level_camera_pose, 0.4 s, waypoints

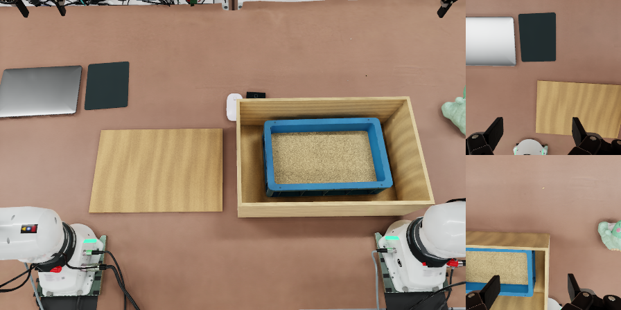R 534 598 585, -5 99 -13, 100 6 5, 84. L -448 576 575, -2 99 -13, 100 2 6, 84. Camera 1033, -1 94 35, 100 1 0
R634649396495599487600506505084 L388644394498599487600502506084

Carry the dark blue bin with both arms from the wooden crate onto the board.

R628663380498599486600503504069 L425659378500599485600501506069
